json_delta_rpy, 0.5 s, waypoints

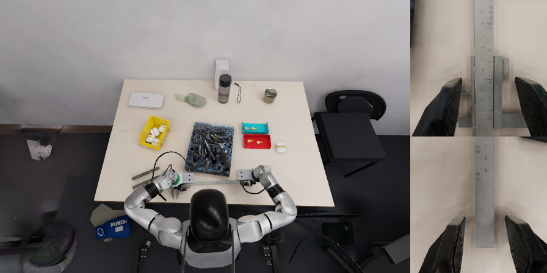R 241 -193 13, 1 41 -91, 100 -2 0, 35. L 240 106 14, -1 -39 -92, -100 2 0, 48. Camera -29 12 1076, 45 -2 -89, -6 -100 -1

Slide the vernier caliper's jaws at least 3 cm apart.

{"right": {"position": {"x": 1.6, "y": -0.2, "z": -0.1}, "rotation": {"roll": -0.1, "pitch": -0.5, "yaw": 0.1}, "grip": 0.42}, "left": {"position": {"x": 1.2, "y": 1.5, "z": -4.4}, "rotation": {"roll": 0.2, "pitch": -0.1, "yaw": 0.0}, "grip": 0.61}}
